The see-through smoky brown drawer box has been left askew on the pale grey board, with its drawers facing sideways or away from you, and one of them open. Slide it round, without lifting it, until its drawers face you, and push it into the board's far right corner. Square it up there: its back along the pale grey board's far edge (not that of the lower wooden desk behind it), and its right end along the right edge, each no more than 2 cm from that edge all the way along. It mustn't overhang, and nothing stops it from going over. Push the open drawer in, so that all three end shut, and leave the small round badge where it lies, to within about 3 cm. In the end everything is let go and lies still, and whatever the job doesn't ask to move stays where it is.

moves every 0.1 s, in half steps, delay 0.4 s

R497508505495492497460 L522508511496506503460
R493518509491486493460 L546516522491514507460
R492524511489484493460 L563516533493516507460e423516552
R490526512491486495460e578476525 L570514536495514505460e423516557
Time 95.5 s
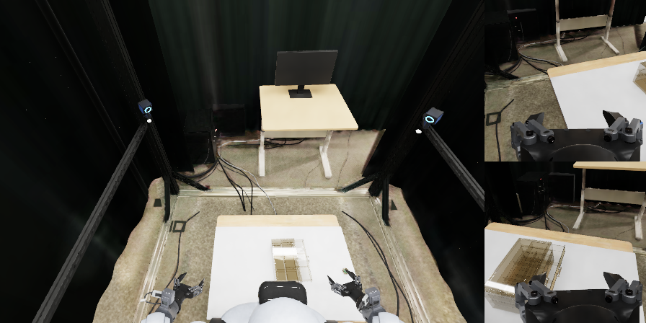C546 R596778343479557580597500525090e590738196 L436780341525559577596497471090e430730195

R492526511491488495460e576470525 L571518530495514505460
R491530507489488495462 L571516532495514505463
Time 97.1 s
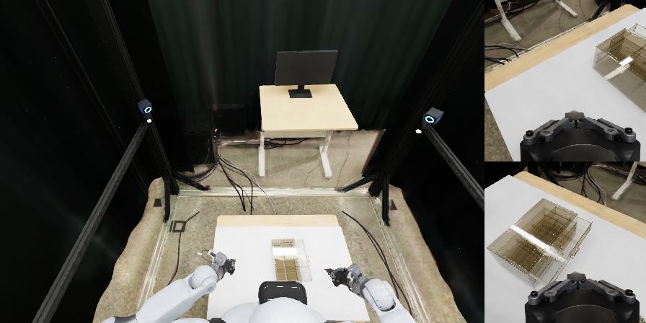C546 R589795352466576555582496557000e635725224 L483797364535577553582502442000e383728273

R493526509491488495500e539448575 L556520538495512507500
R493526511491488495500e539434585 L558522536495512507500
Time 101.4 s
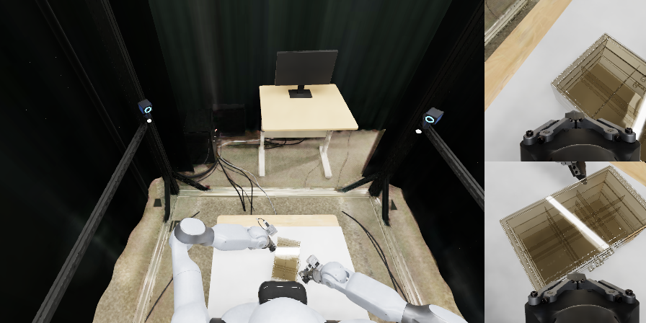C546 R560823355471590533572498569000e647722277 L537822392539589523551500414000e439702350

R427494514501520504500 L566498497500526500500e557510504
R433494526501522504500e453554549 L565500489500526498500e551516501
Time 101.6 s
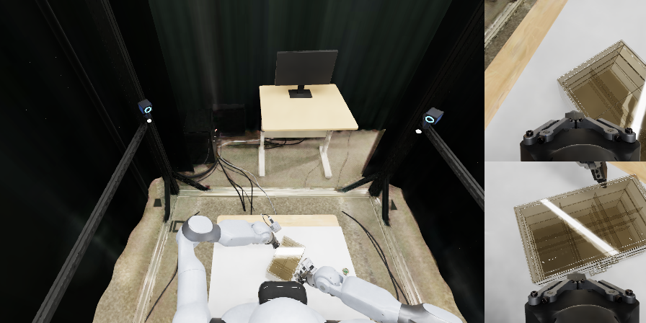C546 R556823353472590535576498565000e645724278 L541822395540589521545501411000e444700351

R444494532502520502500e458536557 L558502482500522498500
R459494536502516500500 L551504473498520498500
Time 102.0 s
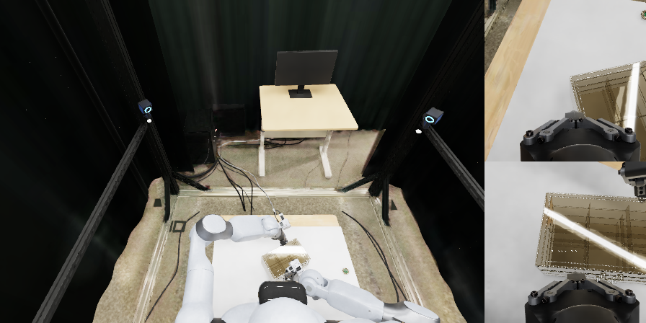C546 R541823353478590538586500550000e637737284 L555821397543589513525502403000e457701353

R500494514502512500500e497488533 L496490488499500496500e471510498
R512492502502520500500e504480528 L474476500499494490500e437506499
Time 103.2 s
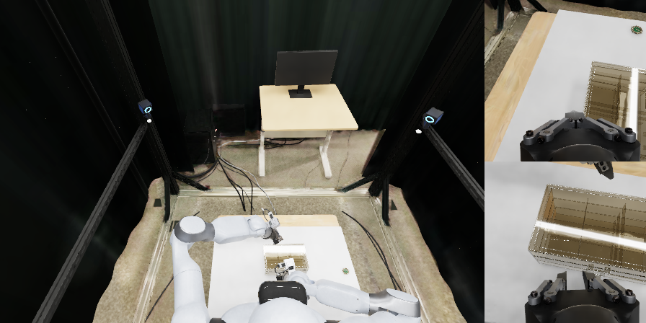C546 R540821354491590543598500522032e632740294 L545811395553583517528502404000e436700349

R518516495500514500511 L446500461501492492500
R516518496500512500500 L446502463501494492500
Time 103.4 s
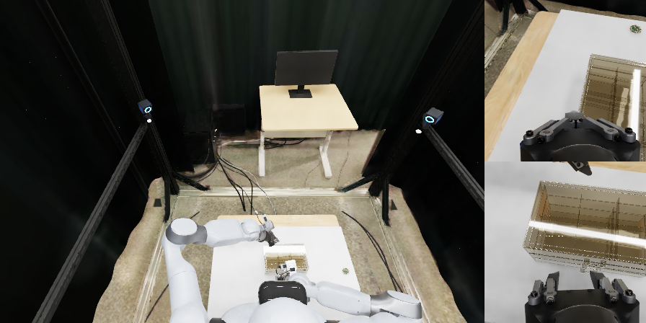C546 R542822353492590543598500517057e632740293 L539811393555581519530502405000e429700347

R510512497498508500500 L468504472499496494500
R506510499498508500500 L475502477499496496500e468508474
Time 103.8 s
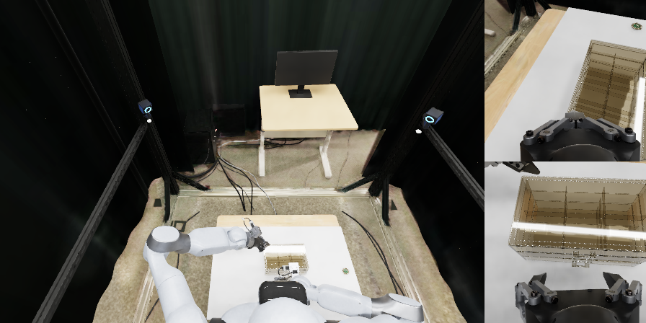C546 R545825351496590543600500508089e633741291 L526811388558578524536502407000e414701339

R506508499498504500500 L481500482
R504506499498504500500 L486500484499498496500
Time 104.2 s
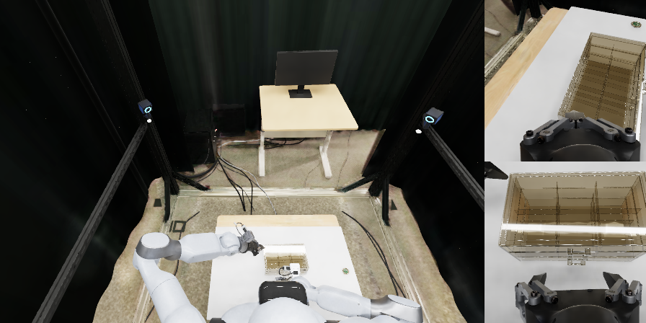C546 R547827351499590543600500503089e632742290 L519811384559576526539502408000e407703334

R502504500 L492502487500498498500
R502504500 L492500487
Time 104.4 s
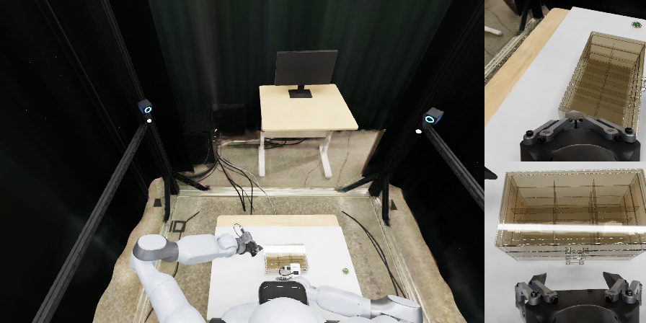C546 R548828351499591542600500502089e632742290 L517811384559576527540501408000e405703332

R502504500500504500500 L492502485
R504502499 L496502488499500496500
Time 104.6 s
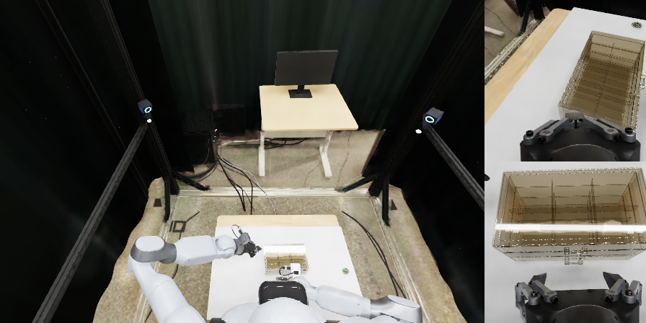C546 R548828351500591542600500501089e632742290 L516811383560575528541501409000e403703331

L499502492e495504493
L501504490
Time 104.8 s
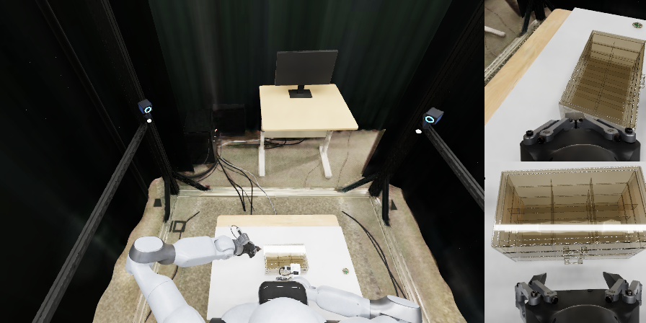C546 R548829351500591542600500500089e632743290 L515811383560575529541502409000e403703330

L505500493
L505498493
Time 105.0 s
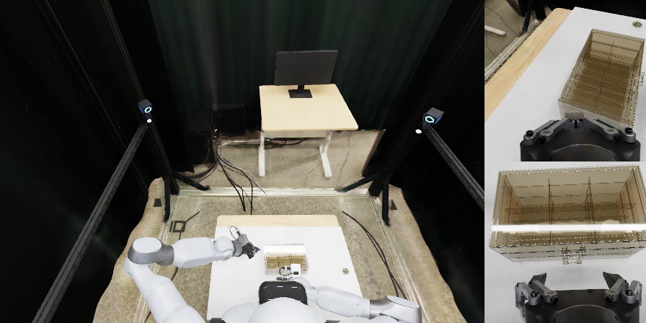C546 R549829351501591542600500499089e632743290 L514811382560575529542502409000e402703329

L505500493
L503498495
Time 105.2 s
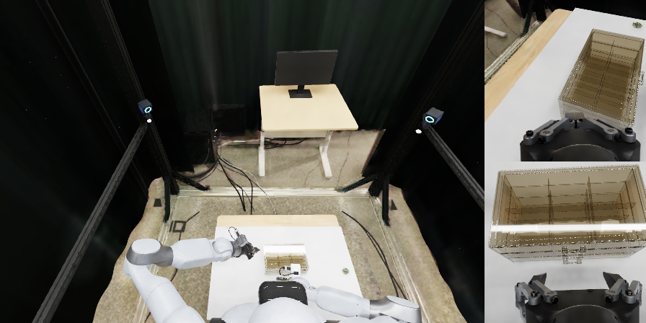C546 R549829351501591542600500499089e632743290 L513811382560574529542502409000e401703328

hold
hold
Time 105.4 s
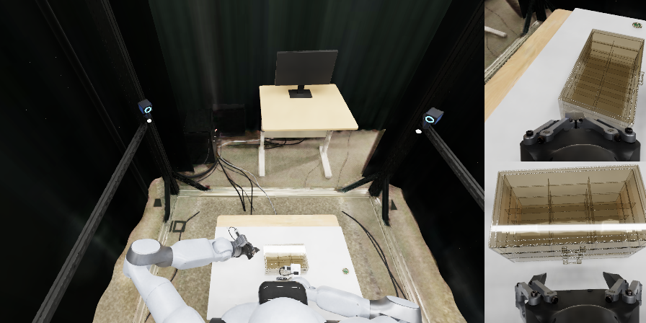C546 R549829351501591542600500499089e632743289 L513811382560574529542501409000e401703328

hold
hold
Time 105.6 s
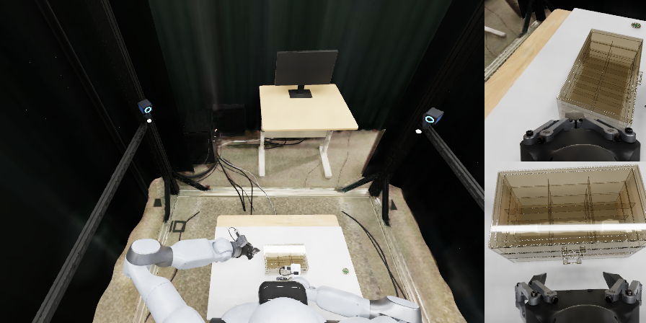C546 R549829351501591542600500499089e632743289 L513811381561574529542501409000e401703328

R499512508 L501514490
R500522516500496500500 L499530480
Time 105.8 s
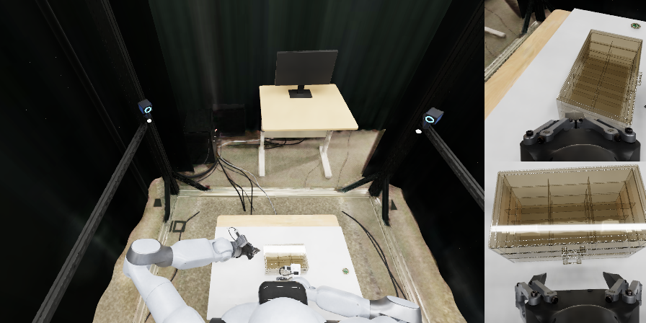C546 R549829351501591542600500499089e631743289 L514811381561574529542501409000e401703328

R501530522 L501550480
R503530524500496500500 L503560490
R501528522500494500500 L508552501
R505526523 L512544502
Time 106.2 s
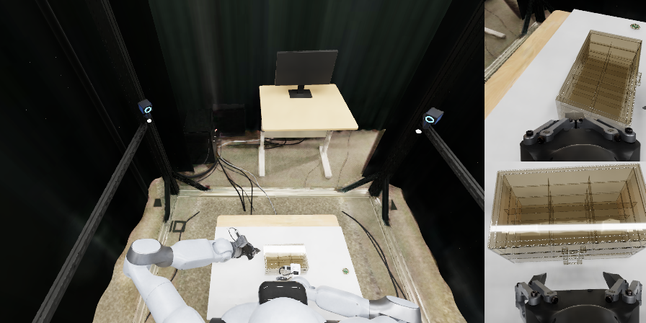C546 R548830352500591542600500499089e631743290 L514812380561574529542501409000e401704328

R501516524 L513524504e512526502
R499506524 L508510503e504518497
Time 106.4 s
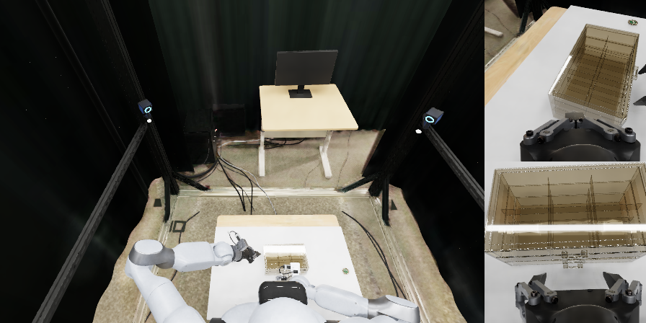C546 R548833354499591542600500500089e631744290 L515817378562573528541500409000e402706329

R504500528 L508502517
R511498533504498499500 L512502527502498500500
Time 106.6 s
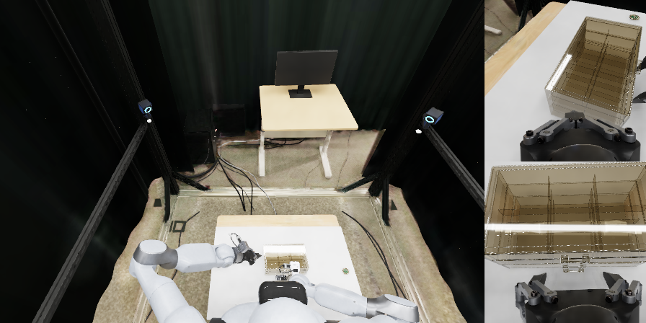C546 R549836356499591542600501502089e630744291 L516822378561574528541500409000e404709330

R529496548508500499500e505496495 L525500545502496498500
R542496557508502499500e511492490 L538500553503494493500
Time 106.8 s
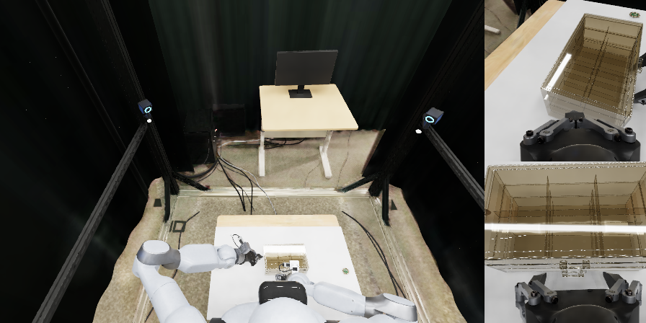C546 R549837358499591542600500502089e629744292 L518823377561574528541500409000e406711331

R557498557508504499500 L552498555503494493500e536534515
R564500549508502499500 L557502548503494493500
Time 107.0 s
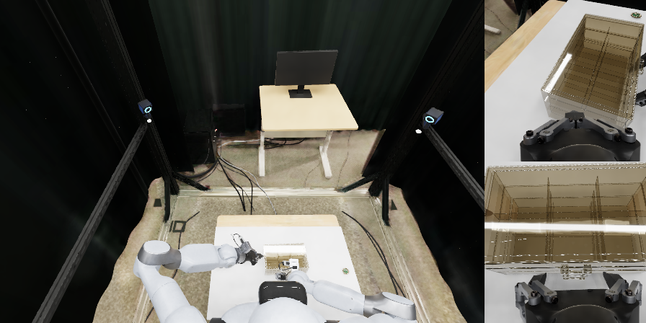C546 R549838360498591542600500503089e629744293 L518824379561574528542501409000e407712331

R565498545508502499500 L559500544503494493500
R568496541508502499500 L562500538503494493500
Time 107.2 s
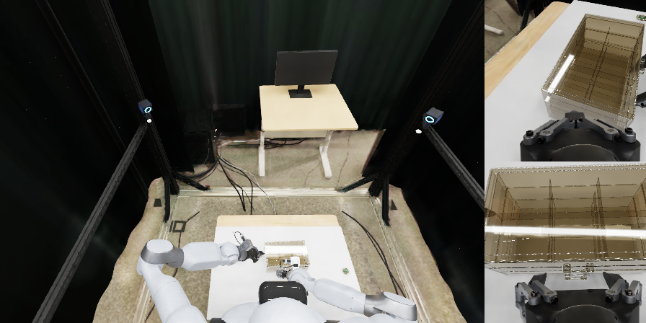C546 R551837365498590544600501503089e630744292 L521824383561573530543501410000e409713333

R572496536510502499500 L566500535503494495500
R575498532510504497500e522480473 L567500529503496493500
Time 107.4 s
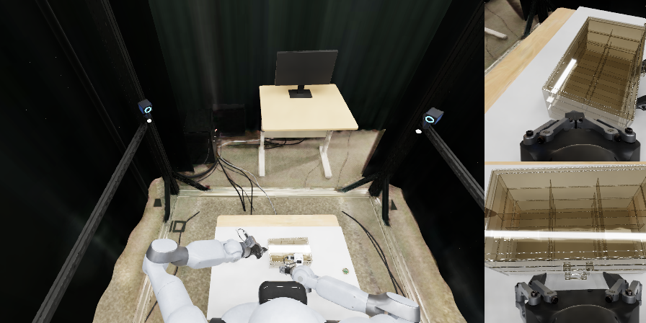C546 R556838370498589546600501502089e631742291 L526824388562571532545501411000e413716334

R574500524508504499500e520482471 L568500525503496493500e545542504
R573500518506502499500 L568502523503494495500e546546499
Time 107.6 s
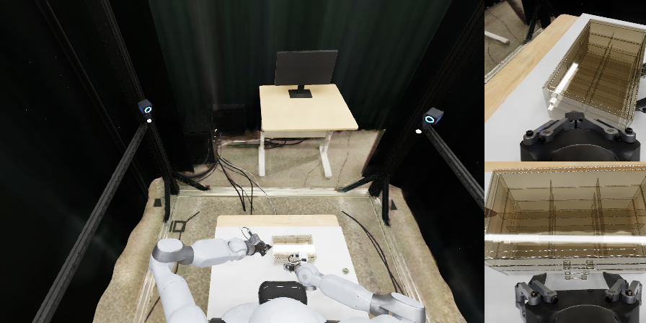C546 R562838373498588548600501502089e634739290 L533823392563570534546501411000e418719336

R577500517506502497500 L569502518503494493500
R575500516508502499500 L573498514503496493500
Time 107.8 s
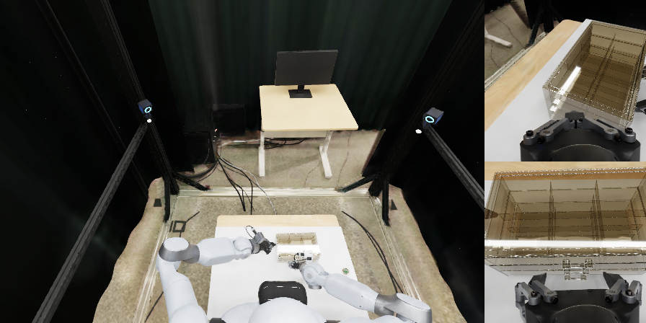C546 R567837376498586551600501502089e636737289 L537824395564569535548501412000e421721338

R576500511508502499500 L571502514503494493500
R578502507506502497500 L570500512503494493500
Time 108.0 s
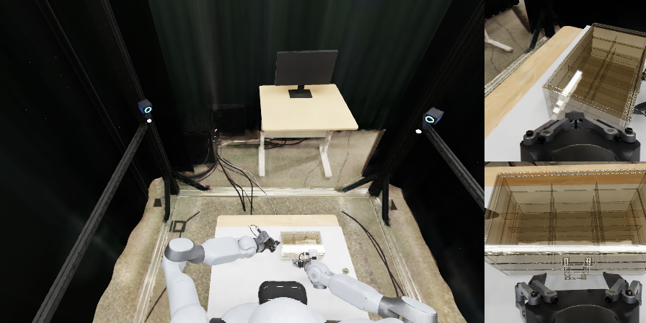C546 R575837379499585553600501501089e638735285 L546823398565567537549501413000e427725338

R576500507508502499500e516480469 L572500506503494493500
R574500506508500499500e514482470 L570500506501494496500e553542488
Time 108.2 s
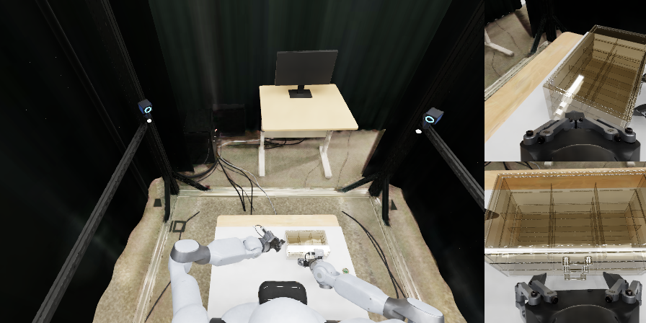C546 R581837380499584555600501500089e640733284 L551823399565565539550501413000e431728339

R571502502 L565502503501496496500e548542485
R549500503504502497500 L543500504501496494500
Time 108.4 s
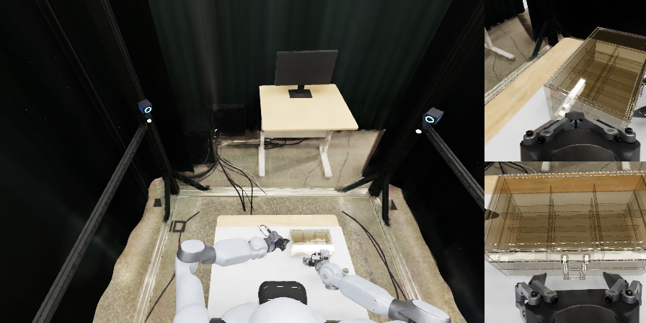C546 R588837381499582557600501500089e642730282 L558823401566563541552501414000e436731339

R539498503 L531502504
R532500499504500499500 L527502504502496498500
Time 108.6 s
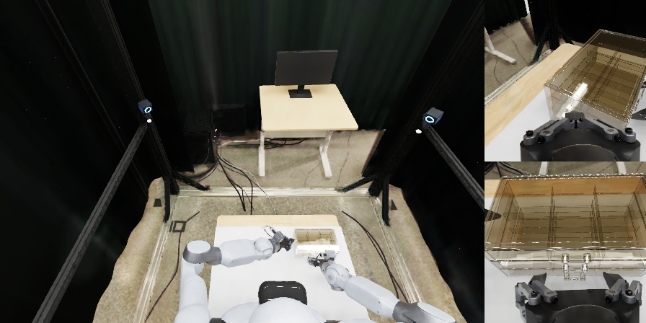C546 R596837382499580560600501500089e644727279 L567823401566562543554502416000e443734339

R538500501 L533500501
R530502498 L526502498
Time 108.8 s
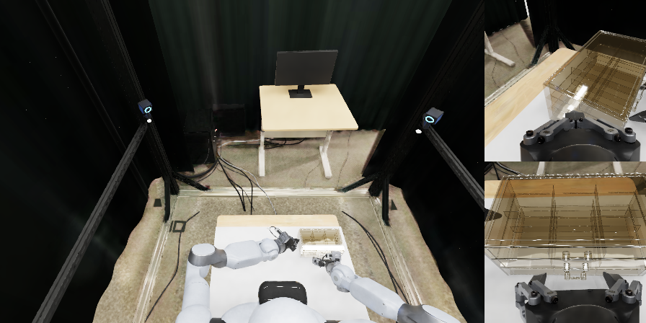C546 R601837382500580561600501500089e645725277 L572823401567561544554501416000e447738338

R524500501 L518502501e517518490
R520500501502500500500 L514502502502498498500e512520488
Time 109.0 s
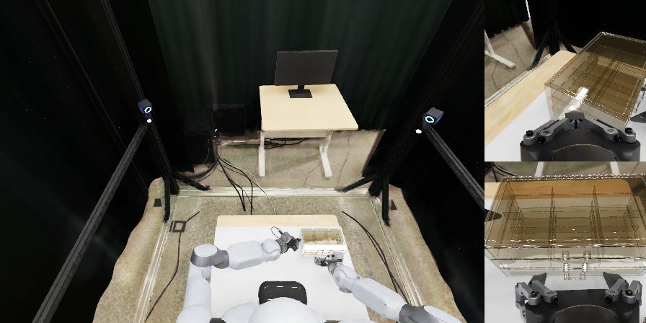C546 R605837383500578562600501499089e646724276 L575823402567559545555501417000e450739338

R518500501 L516502500
R518500497 L516502498
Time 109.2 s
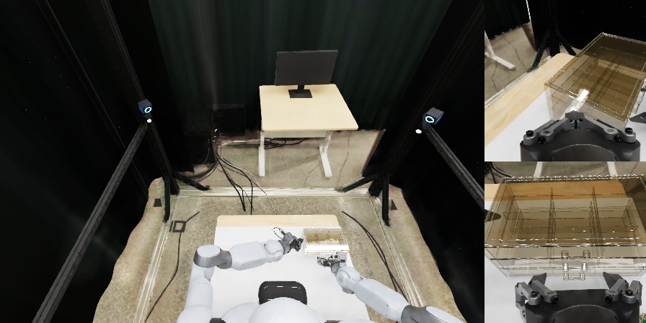C546 R607837383500578563600501499089e646723275 L578823402567559545556501417000e452740338

R518500499502500498500 L514500498
R518500499 L514500498
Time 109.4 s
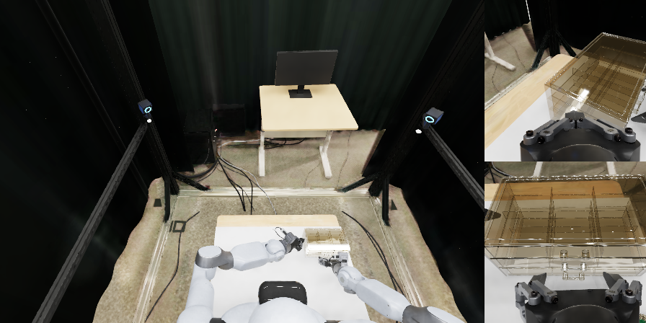C546 R610837383500578563600501499089e647722275 L580823402567558546556501417000e454741337

R512500498 L510502499
R508500499 L504502499e503510492
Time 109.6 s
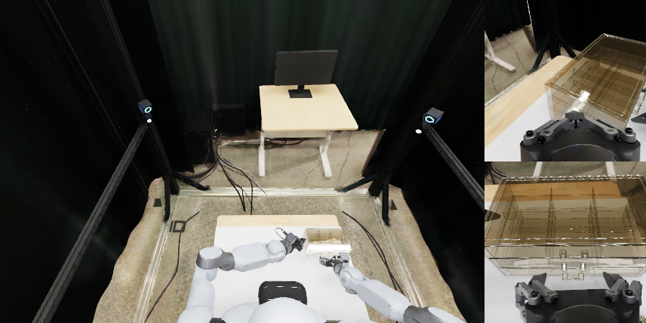C546 R611837383500577563600501499089e647722274 L581823402567558547556501417000e455742336

hold
hold
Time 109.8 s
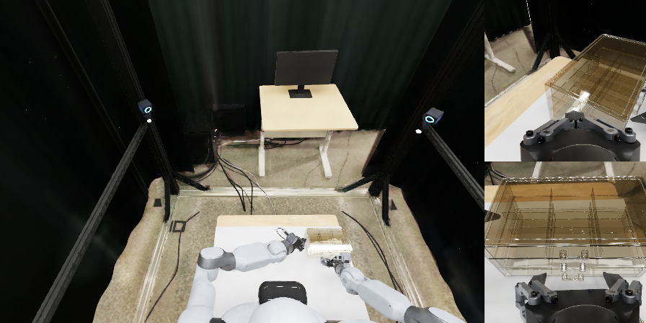C546 R612837383501577564600500499089e647721274 L583823402567558547556501417000e456742336

hold
hold
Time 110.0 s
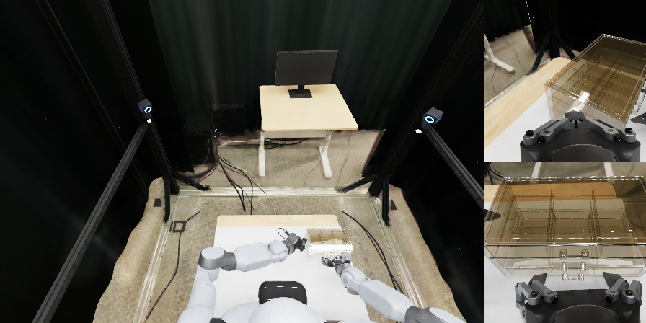C546 R613837383501577564600500499089e647721274 L584823402567558547556501417000e457742336

R503500506 L496502499
R502500514 L492500497
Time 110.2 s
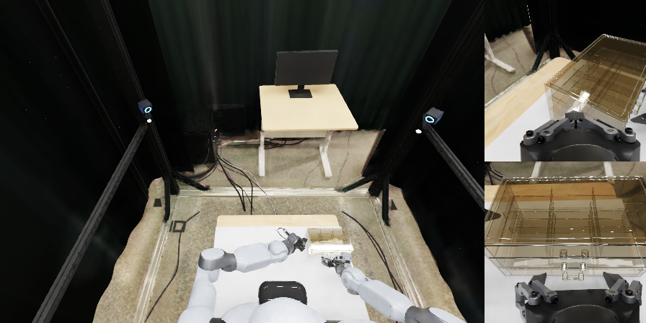C546 R613837383501577564600500499089e647721274 L584823402567558547556501417000e457743336

R500500528 L488498498
R496496541 L486496500
R497492553 L486492500
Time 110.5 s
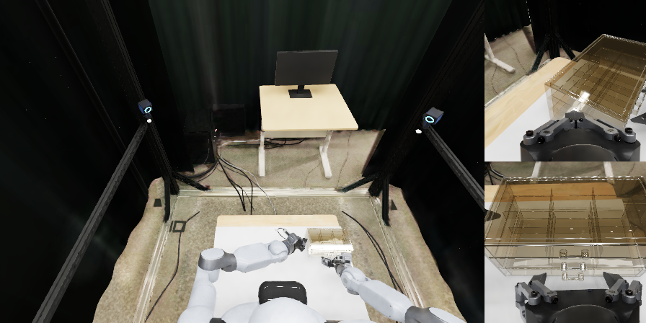C546 R614837383501577564600500499089e647721274 L584823402567558546556501417000e456743335

R500492559 L486490502
R501492552 L488486502
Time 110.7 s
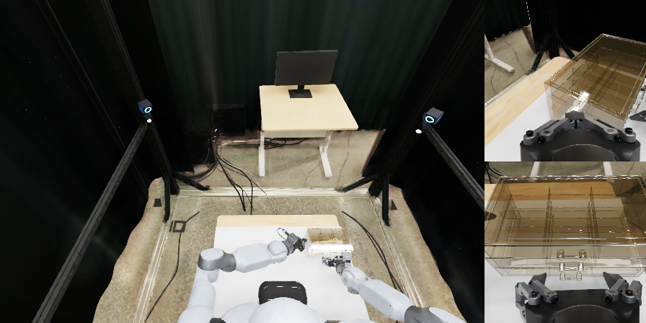C546 R614838384501577563600499499089e647722275 L583823402567558546556500417000e456743335

R502492544 L486484504e483504494
R500494530 L486482502e481504493
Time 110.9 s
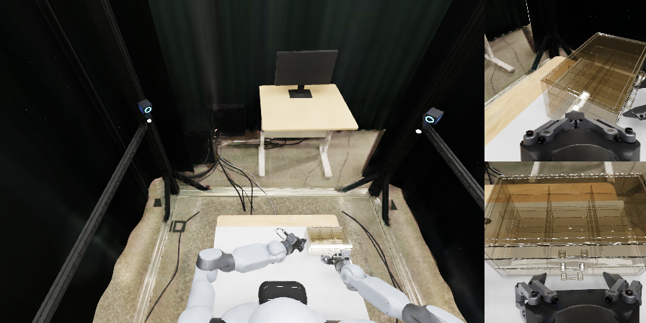C546 R614838387501578563600500499089e646724276 L582823401568558546556500417000e454743335

R499494522 L488482500
R499494510 L482472490500498500540
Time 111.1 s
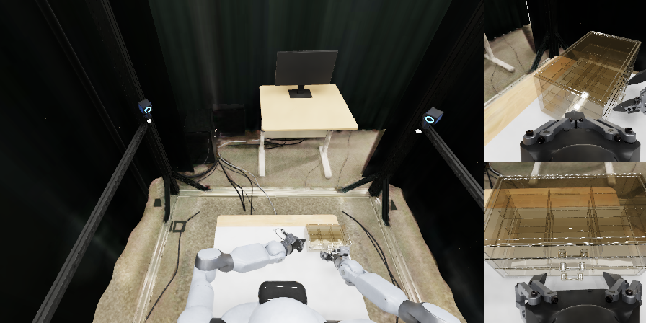C546 R614838392501578563600500499089e645726279 L581822401567558546556500417000e453743335

R499494504 L474462488502498500540
R497474478 L461444483502500498540
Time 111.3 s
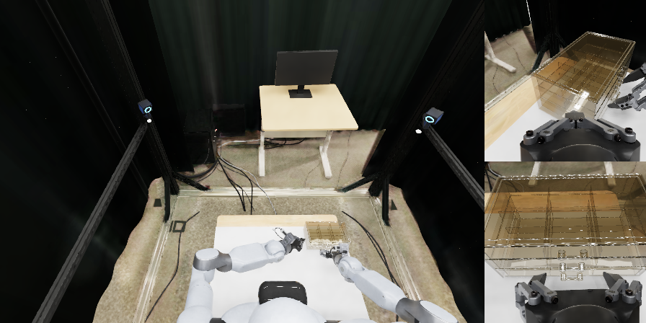C546 R614838394501578563600500499089e644727280 L580821401567558546556501417000e451743335

R497454454 L451432481500500498540
R495428436e533436445 L443422482502500500540
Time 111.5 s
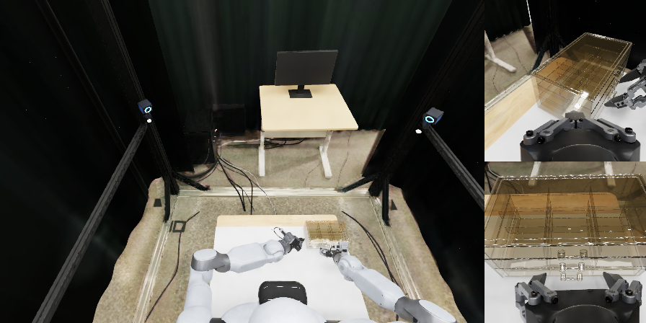C546 R614838396501577563600500499089e644727281 L579819401567558546556500417000e450743335

R488410431e532418441 L446418477502500500538
R486438460 L469448484502500498522e456492486
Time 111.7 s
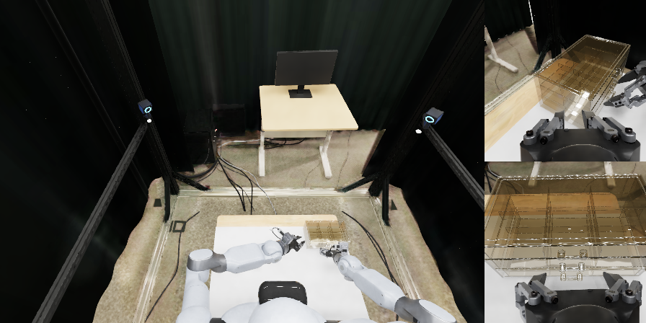C546 R614837396501577564600500499089e644726280 L575815399567558547557501418033e444742334

R486478486 L493476495502502498510e484504490
R490500497 L501498496
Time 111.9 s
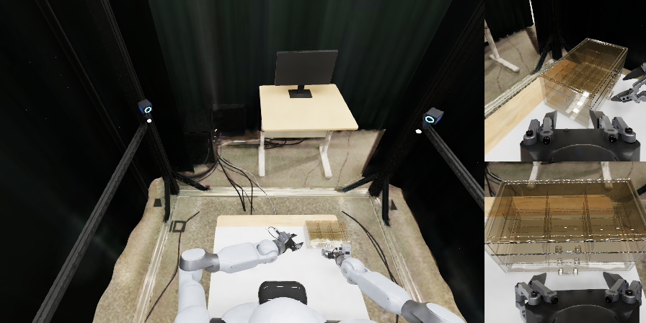C546 R615832390502577564600499498089e647721276 L569809397567558547557500418059e437740334

R496500499
R496500501 L496500503
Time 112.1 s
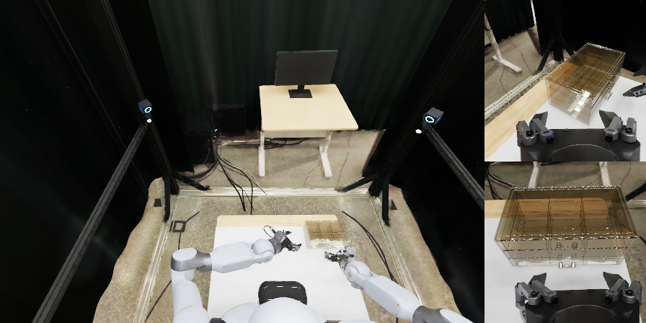C546 R615823384502577564600499498089e649714271 L564802395567557547557501418084e431738333

R496500501 L496500503
R496500501
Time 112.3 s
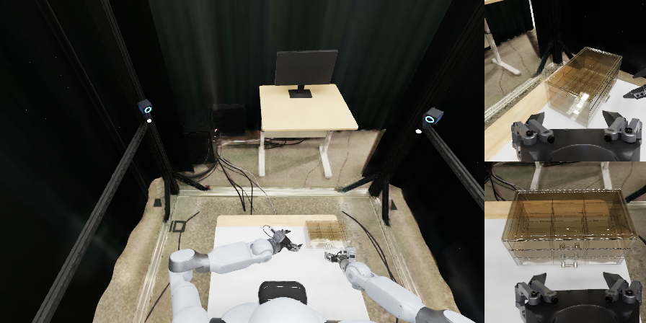C546 R614822383501577564600499499089e650713270 L564801394568557547557500417089e429738332

hold
hold
